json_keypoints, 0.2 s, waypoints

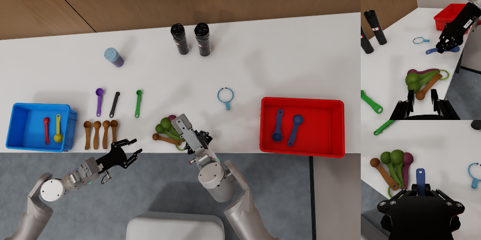R 540 -126 67, 53 30 -79, 56 -83 6, 15. L 500 57 106, 51 -79 -34, -86 -51 -11, 29. Camera 447 -216 861, 18 17 -97, 1 -99 -17
{"right": {"points": [476.4, -162.1, 161.9, 530.3, -111.8, 65.7, 549.6, -140.6, 67.7]}, "left": {"points": [439.0, 151.3, 147.4, 479.1, 44.2, 103.6, 521.5, 69.2, 109.2]}}

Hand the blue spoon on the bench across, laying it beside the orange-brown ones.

{"right": {"points": [481.3, -164.4, 181.0, 528.3, -108.0, 85.5, 543.7, -120.6, 87.8]}, "left": {"points": [472.9, 132.0, 165.1, 485.3, 18.6, 120.3, 533.0, 31.5, 128.7]}}
